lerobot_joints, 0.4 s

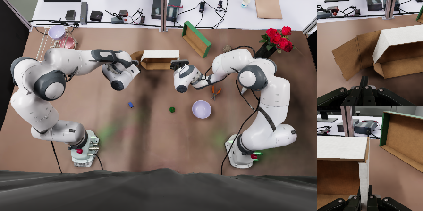R joints 11 47 34 -109 -128 123 132, 611 -110 65, 88 1 -47, 4 -100 6, 10. L joints -4 15 -30 -134 124 153 -137, 516 207 134, 75 -14 -65, -18 -98 1, 0. Camera -147 4 1219, 32 2 -95, 3 -100 -1
{"right_j1.pos": 11.1, "right_j2.pos": 47.1, "right_j3.pos": 34.2, "right_j4.pos": -108.8, "right_j5.pos": -128.1, "right_j6.pos": 122.9, "right_j7.pos": 132.3, "right_grip.pos": 11, "left_j1.pos": -4.5, "left_j2.pos": 14.7, "left_j3.pos": -30.5, "left_j4.pos": -133.8, "left_j5.pos": 124.1, "left_j6.pos": 152.6, "left_j7.pos": -137.5, "left_grip.pos": 0}

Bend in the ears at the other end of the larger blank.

{"right_j1.pos": 12.5, "right_j2.pos": 48.7, "right_j3.pos": 33.2, "right_j4.pos": -106.8, "right_j5.pos": -125.6, "right_j6.pos": 122.0, "right_j7.pos": 130.6, "right_grip.pos": 0, "left_j1.pos": -4.0, "left_j2.pos": 14.5, "left_j3.pos": -31.0, "left_j4.pos": -134.0, "left_j5.pos": 124.8, "left_j6.pos": 152.2, "left_j7.pos": -137.8, "left_grip.pos": 0}
